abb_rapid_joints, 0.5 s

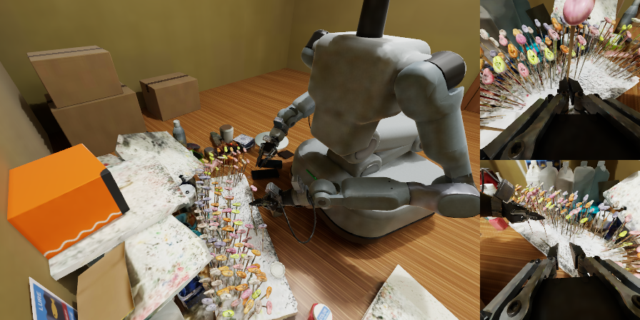R joints -119 73 37 123 0 -3 -25, 259 -163 250, 73 43 -53, 53 -85 4, 22. L joints 81 -61 5 -104 -12 10 -3, 371 -3 195, 71 -53 -47, -60 -80 0, 3. Camera 642 532 890, -30 -73 -61, -92 38 0
T_ROB_R: MoveAbsJ [-119.2,73.1,37.2,122.9,-0.3,-3.3,-25.2], vmax, fine, tool0;
T_ROB_R: g_MoveTo 22.3;
T_ROB_L: MoveAbsJ [80.6,-61.5,5.0,-104.2,-12.1,10.2,-3.4], vmax, fine, tool0;
T_ROB_L: g_MoveTo 3.0;

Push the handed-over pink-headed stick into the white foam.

T_ROB_R: MoveAbsJ [-124.2,75.4,41.4,104.2,10.3,22.9,-18.3], vmax, fine, tool0;
T_ROB_R: g_MoveTo 22.1;
T_ROB_L: MoveAbsJ [83.7,-64.7,3.0,-102.2,-12.0,7.8,-9.5], vmax, fine, tool0;
T_ROB_L: g_MoveTo 0.0;
